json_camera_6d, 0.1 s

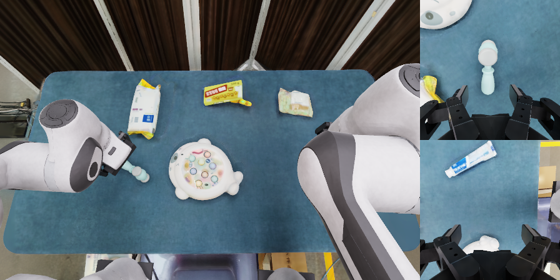R 255 61 574, 1 39 92, -5 92 -38, 85. L -283 64 758, 0 35 94, -51 81 -30, 59. Camera 856, 1 -36 -93
{"right": {"position": [0.255, 0.061, 0.574], "rotation": [0.998, 0.046, -0.033, -0.055, 0.921, -0.385], "gripper": 0.085}, "left": {"position": [-0.283, 0.064, 0.758], "rotation": [0.861, 0.477, -0.180, -0.509, 0.806, -0.302], "gripper": 0.059}}

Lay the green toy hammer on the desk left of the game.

{"right": {"position": [0.255, 0.061, 0.574], "rotation": [0.998, 0.046, -0.033, -0.055, 0.921, -0.385], "gripper": 0.085}, "left": {"position": [-0.283, 0.063, 0.761], "rotation": [0.860, 0.477, -0.178, -0.510, 0.804, -0.308], "gripper": 0.059}}
